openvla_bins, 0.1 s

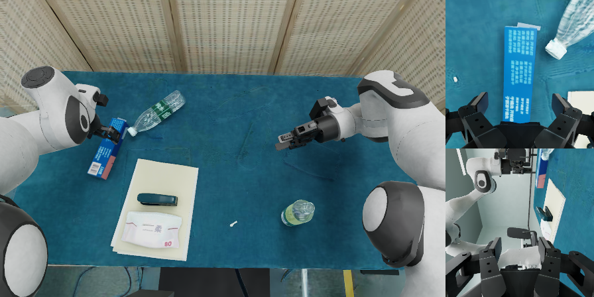R 174 -17 765, -95 30 -7, 4 35 93, 50. L -391 -33 859, 0 36 93, 98 20 -7, 85. Camera 878, 0 -36 -93

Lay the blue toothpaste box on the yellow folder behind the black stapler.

128 128 128 128 128 128 150 128 128 128 128 128 128 254
